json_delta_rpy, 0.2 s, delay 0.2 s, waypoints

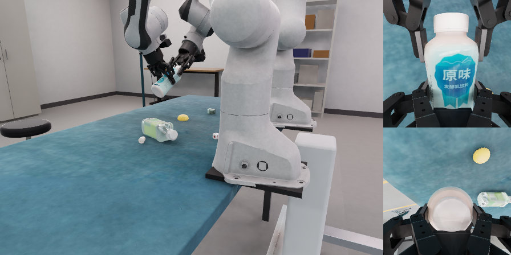R 442 -211 188, 16 66 -73, -95 31 7, 56. L 454 -168 156, -21 -49 -85, -95 31 5, 53. Camera -152 842 276, 42 -87 -27, -90 -44 0

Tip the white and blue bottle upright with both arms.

{"right": {"position": {"x": -0.2, "y": 0.3, "z": -3.2}, "rotation": {"roll": -15.2, "pitch": 3.8, "yaw": -3.0}, "grip": 0.19}, "left": {"position": {"x": -1.7, "y": -8.6, "z": -11.8}, "rotation": {"roll": -14.4, "pitch": 4.3, "yaw": -3.1}, "grip": 0.17}}
